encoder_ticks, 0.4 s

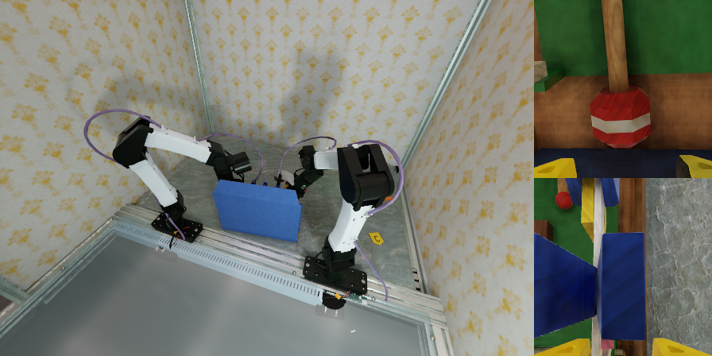R joints 30 88 54 -39 -31 -63, 224 -74 96, -5 58 -82, 99 13 3, 28. L joints -48 78 45 -49 2 31, 143 115 72, 7 -14 -99, -99 -12 -5, 44. Camera -395 -209 710, 73 25 -64, 32 -95 0
2386,3050,2658,1608,1692,1335,28,1497,2930,2564,1489,2071,2406,44

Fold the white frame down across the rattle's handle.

2424,3051,2703,1528,1769,1374,28,1625,2837,2664,1331,2090,2443,44
